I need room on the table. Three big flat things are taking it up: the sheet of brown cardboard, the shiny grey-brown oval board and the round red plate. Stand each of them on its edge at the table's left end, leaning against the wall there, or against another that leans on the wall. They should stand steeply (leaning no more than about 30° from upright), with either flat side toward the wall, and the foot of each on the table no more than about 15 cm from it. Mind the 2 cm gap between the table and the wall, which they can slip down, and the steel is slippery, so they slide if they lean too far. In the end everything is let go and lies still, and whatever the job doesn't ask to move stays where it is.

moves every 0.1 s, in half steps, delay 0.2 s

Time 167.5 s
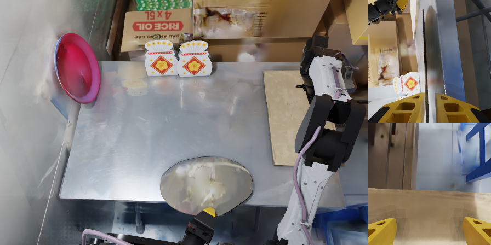C564 R602700365550587499502498400061 L508700283552522583489598482007

L492464500508500500495
L492472502506498499495
L492482502
L492486500
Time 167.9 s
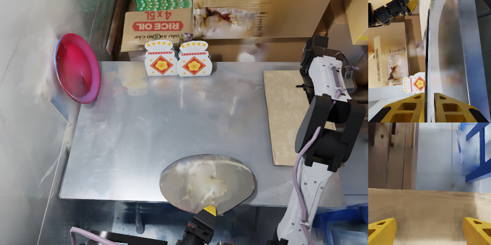C564 R602700365550587499502498400061 L508694283553518583488598486006

L492486500
L492486502
L492488502
L496492501
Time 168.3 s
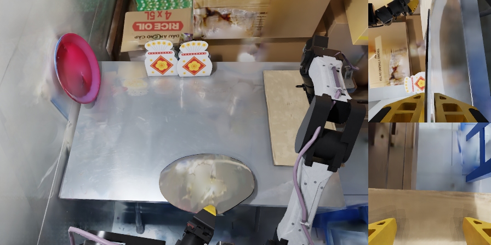C564 R602700365550587499502498400061 L508693283552517583488598487006

L498496500
hold
hold
hold
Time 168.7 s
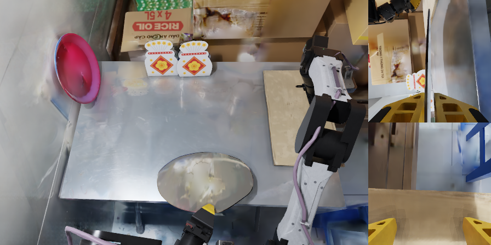C564 R602700365550587499502498400061 L507692283551516584489599488006

L496494509497498496495
L490488520495494493495
L478476543489488484495
L469468561481484477495
L472472556481486477495
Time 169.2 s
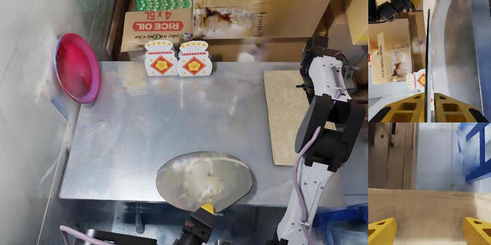C564 R602700365550587499502498400061 L506691285550516585490599487006

R506500499 L474472554480488471495
R512500500 L470476557480488471495
R514500499500502500500 L469480553481488473495
R529502501500504500500 L468478553480488469495
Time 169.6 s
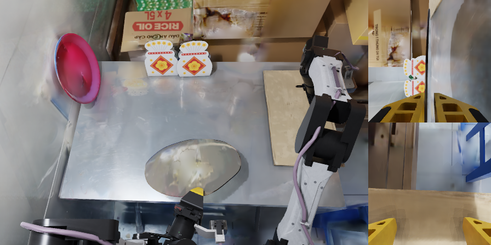C564 R602700365550587499502498400061 L499685295542518589501598479006

R542502504500506500500 L464478554480486469495
R547508503500508500500 L467480549482488471495
R555526498496508503500 L467478549482488469495
R554548494491508504500 L463482552482486469495
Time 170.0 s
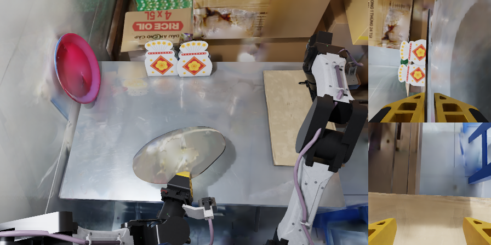C564 R605696367551586502501502400061 L491681304534521592515595473006

R547556491489508504500 L470480545484488470495
R537554493491506504500 L472474544485488466495
R529548494493504503500 L469468551485486464495
R524544495493504503500 L478464545487488464495
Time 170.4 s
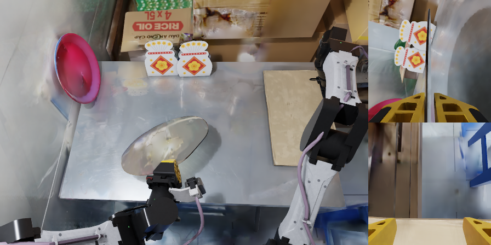C564 R612695367551586500497502400061 L482679312525525593528590468006

R519546492493504505500 L479454547488488460495
R515548491493502505500 L473448548488486458495
R511550492491502506500 L480450543490488461495
R508550488491502504500 L477446541492488459495
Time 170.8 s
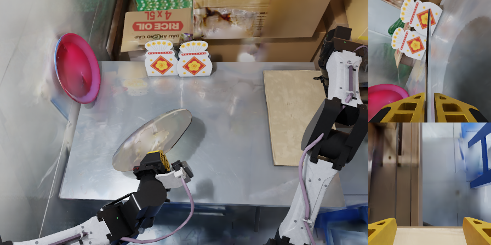C564 R614694368551586500496503400061 L473676318517531594542584465006

R509548492491502504500 L470446543490486457495
R508550488491502504500 L478452535493488463495
R508544490493502503500 L478444533492488461495
R506526491494502503500 L467446531490484459495
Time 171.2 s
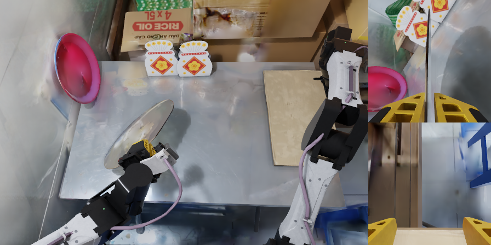C564 R615696367551586499496501400061 L464672324510535593557575466006

R503512495 L449440532487478454495
R500508500 L449434530489478451495
R498504500 L450438524488478449495
L453442519488478449495
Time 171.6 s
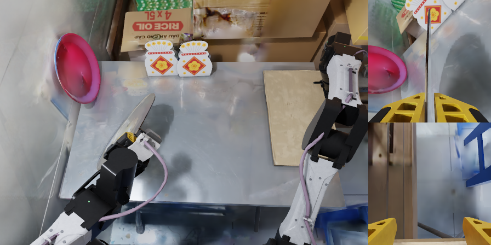C564 R616700366549587496495498400061 L455668327503543590571563468006

R498496502 L452450515487478452495
R498496502 L452452513487476452495
R498496502 L451456511487476454495
R499496504 L453458511487478456495
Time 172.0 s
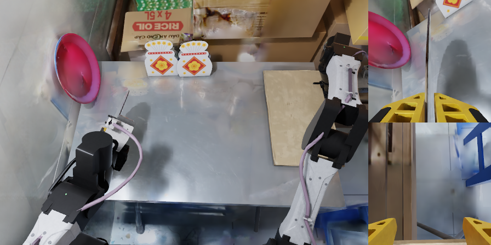C564 R616701366549587496495498400061 L442664328495553584586545476006

R498496502 L453466511485478456495
R498496502 L455472511483478456495
R500496502 L455476511486480458495
R500496502 L455476511488480458495
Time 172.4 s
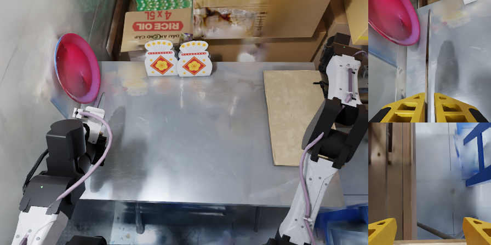C564 R616701366549587496495498400061 L430661326491564576595528489006

L453482511493486465495
L458488514499494472495
L466492513502500479495
L487488515503506485495
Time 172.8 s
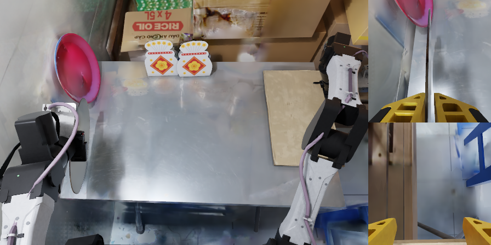C564 R616701366549587496495498400061 L419661325490573568599511502006

L491486516504508489495
L489486516504508491495
L483488518505508493495
L485486517507508495495
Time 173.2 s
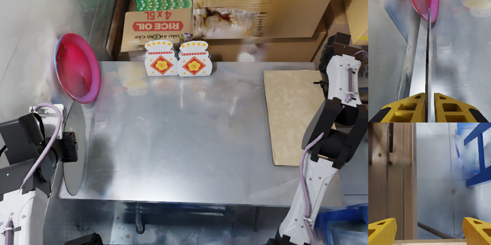C564 R616701366549587496495498400061 L415663324493574567600506505006

L487486519507508495495
L489484518507508495495
L487486519507506495495
L486486521507506495495
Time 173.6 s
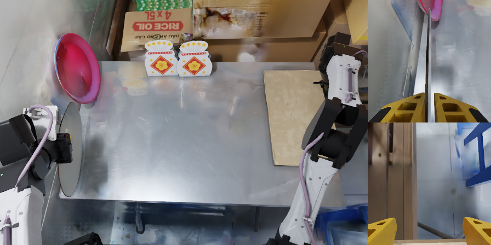C564 R616701366549587496495498400061 L412663324493574567600505504006

L490484520507506495495
L496484519505506495495
L500482520507506497495
L500480520507506497495
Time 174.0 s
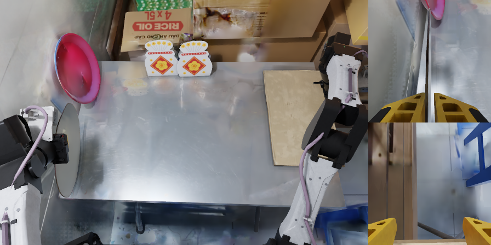C564 R616701366549587496495498400061 L410664324494575566600505504006

L500480518507506495495
L500480518507504495495
L499482516507504497495
L500488510506502497495
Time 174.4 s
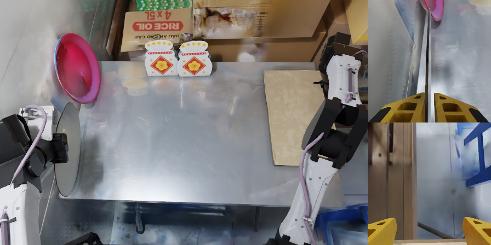C564 R616701366549587496495498400061 L409664325495574567600504503006

L499494504
hold
hold
hold
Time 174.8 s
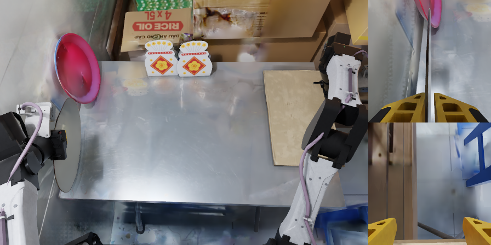C564 R616701366549587496495498400061 L410662326497573569600502502006

hold
L500508500
L500514500
L500526498
L503542493
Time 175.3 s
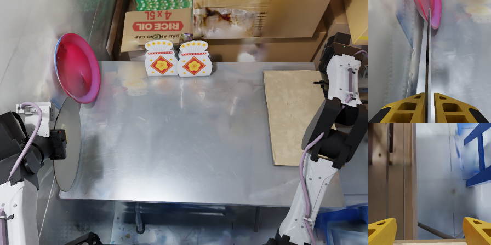C564 R616701366549587496495498400061 L409661327497572570600503502006

L504548489493500497495
L506546487491500496495
L506534489491500498514
L506530489493500497509
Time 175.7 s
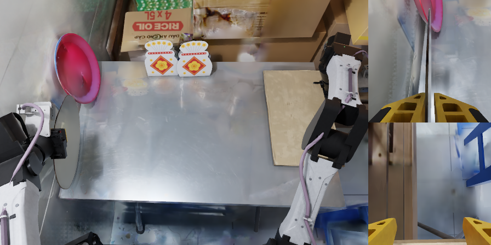C564 R616701366549587496495498400061 L409663328496570571600504502006

L506530489493500497506
L506530489491500498500
L506532487491500498500
L506526489493500497500
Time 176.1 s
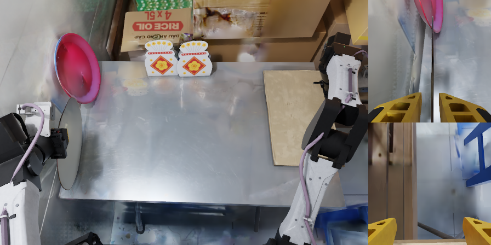C564 R616701366549587496495498400061 L409663328496570571600504502015

L504520491
L503510495
L502504498
L494502499500494508500
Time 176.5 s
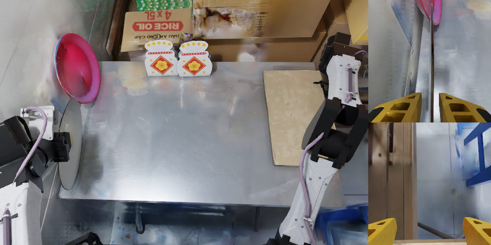C564 R616701366549587496495498400061 L409666327497572569600502502015

L486502501501486514500
L471500499501476524505
L463498499500466531505
R500502500 L455498497501460535506
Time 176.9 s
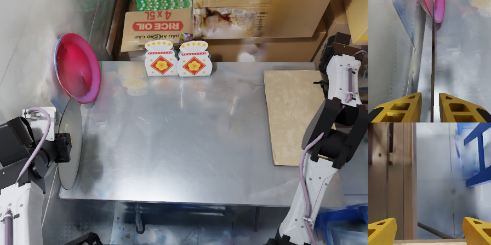C564 R616701366549587496495498400061 L409668327493572569600506504016

L450498493501456536500
R500514498 L453498489499462529508
R500524498 L461494489500468522506
R500530498 L472480481501478514506
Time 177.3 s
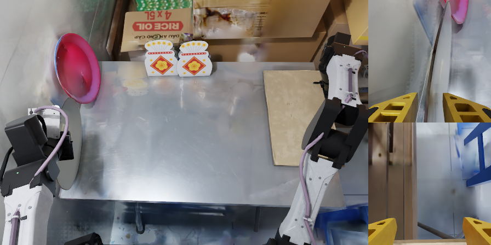C564 R616701366549587496495498400061 L405668328473569567596522516023

R497536493 L482470471502486508500
R496532491 L490454459503490506500
R496530489 L494436456507492505500
R496526491 L491440473509494506500
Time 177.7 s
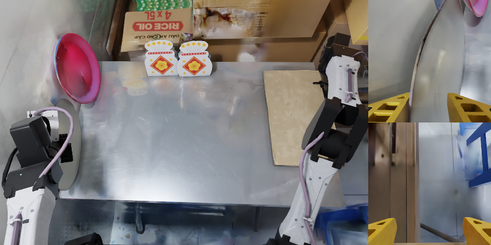C564 R616702367550587498495500400061 L402668324463569562593528523030

R496524491 L499436484518494507500
R496522491 L509444484517496505500
R496522491 L514446479517494503500
R497516493 L511454486517494503500
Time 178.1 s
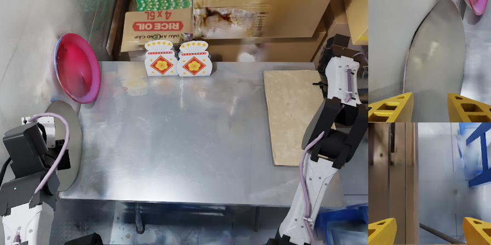C564 R616703367550587498495500400061 L403663318462567563593529525030

R499508496 L511460492516494501500
R500506498 L511468492515494501500
R500504498 L511474492512494500500
L510480490510492500500
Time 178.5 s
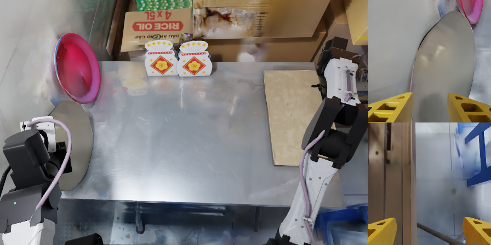C564 R616705366549587496495498400061 L406658316462563568593527526030

L508484490508492500500
L508486490510492500500
L504490489508492500500
L500496490504492501500
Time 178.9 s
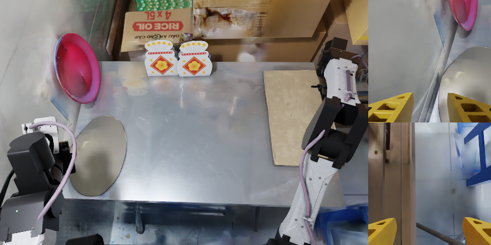C564 R616705366549587496495498400061 L409655315462559572593526527030

L495498493502492500500
L493500495500492500500
L495500495500494500500
L495500495500494500500
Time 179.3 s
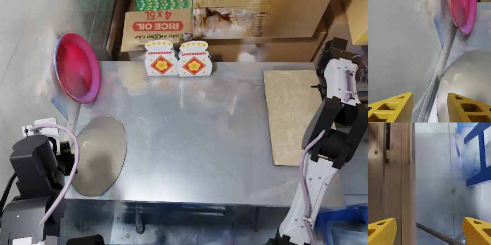C564 R616705366549587496495498400061 L410654315462557573592525529030

L495500497
L495500497
hold
hold
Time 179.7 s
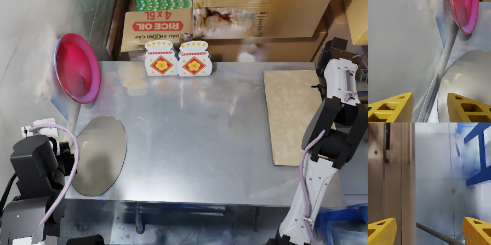C564 R616705366549587496495498400061 L410654314461557572592525530030

hold
hold
hold
L505508505494506501500
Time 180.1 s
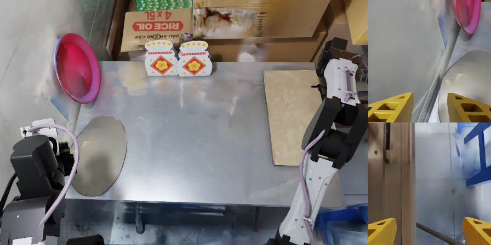C564 R616705366549587496495498400061 L409654314460557572592525531030

L508514509489512504500
L513524514479524506509
L520530519471532508509
L525536526467540508511
L524526528471542508507
L522514528475544507509
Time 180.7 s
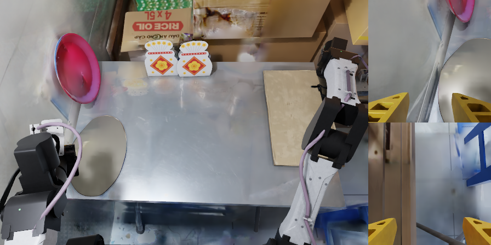C564 R616705366549587496495498400061 L411660315464564568593531520040

L522508528477544507506
L522506530479546506509
L520510531477546507506
L518512529476546505509
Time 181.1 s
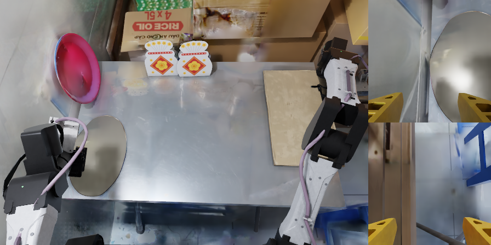C564 R616705366549587496495498400061 L414668317474576559594535495052

L518512531476546505507
L516512531478546504509
L516514531478546504506
L514516530478546502509
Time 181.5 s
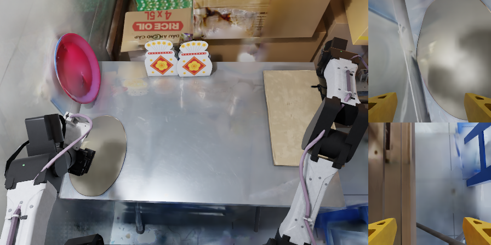C564 R616705366549587496495498400061 L417674319484586549589534470063

L512518530480546502507
L512518530480546502508
L512520528480546502505
L512520530480548500500
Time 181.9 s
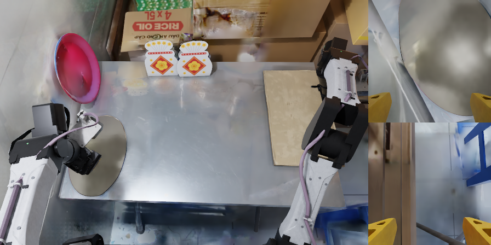C564 R616705366549587496495498400061 L418680321491593536580528447074

L512522530480548500500
L512522530480548500500
L512522530479546498500
L512524530481546498500
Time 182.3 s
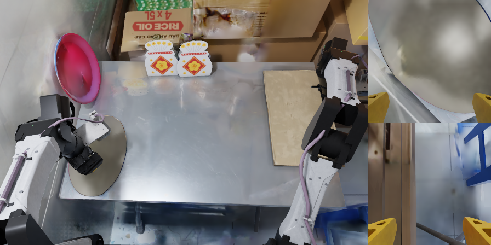C564 R616705366549587496495498400061 L419686322496598521567519428077

L512526532481548498500
L514530530479548498500
L512532530479548496500
L509536527487538496500
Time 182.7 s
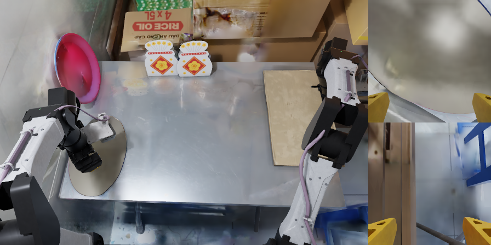C564 R616705366549587496495498400061 L419692324498600507551507414077

L507534523493526497500
L505530517497518496500
L503522518500514498500
L505524513502510498500
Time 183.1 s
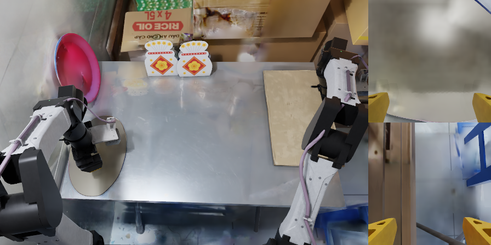C564 R616705366549587496495498400061 L420698325499600497537498407077

L504524511502508498500
L505528505497506496500
L506530499495504497500
L506526501
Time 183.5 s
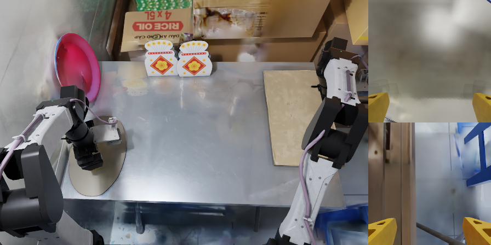C564 R616705366549587496495498400061 L420700327499600499534499406078

L506526501
L504526501
L504524499
L504518499
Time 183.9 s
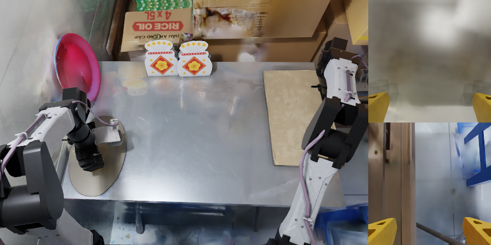C564 R616705366549587496495498400061 L420703327499600498533499406078

L504512501
L504512501
L505512503
L505512503
L504510501
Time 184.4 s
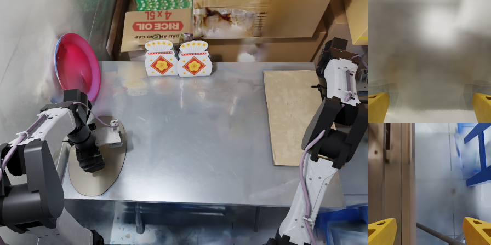C564 R616705366549587496495498400061 L420704326499600498533498406078

L505504503
L504504501
L504504501
L504504501
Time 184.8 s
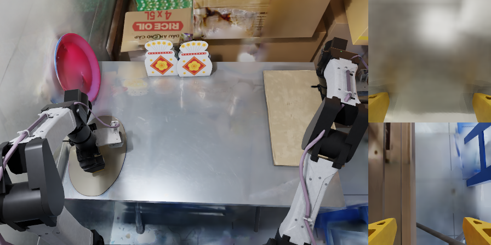C564 R616705366549587496495498400061 L420705326499600497532498405078

L504504501
L504504499
L504504501
L504504499
L504504499
L504504499
L504508499
L504512499
L504510497
L503510493
L502510491
